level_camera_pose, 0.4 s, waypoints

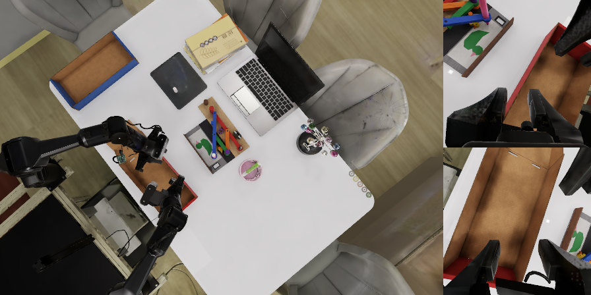R -185 946 -69, -23 92 32, 47 -19 86, 49. L -220 939 52, 39 87 -29, -35 -15 -92, 26. Camera 1063, 0 100 9, 100 0 0
R454736233477592532547481586049 L445735263539587471465485408026

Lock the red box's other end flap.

R452734234475590536549480585050 L445736263538588471465485408025
